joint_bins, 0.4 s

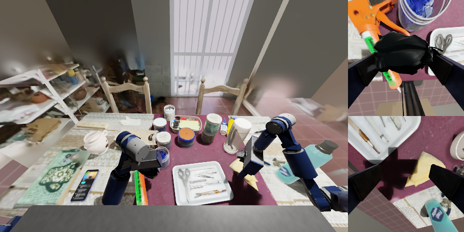R joints -66 57 81 -118 47 130 -31, 402 -364 132, 0 0 -100, 87 -50 0, 86. L joints -94 -122 141 -117 24 131 -40, 386 118 137, 13 -13 -98, 5 -99 13, 77. Torso joints 554. Base. Camera 115 1 719, 78 0 -63, 0 -100 1

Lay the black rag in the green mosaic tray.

128 128 128 128 128 128 128 255 104 133 111 74 125 154 130 221 128 128 128 128
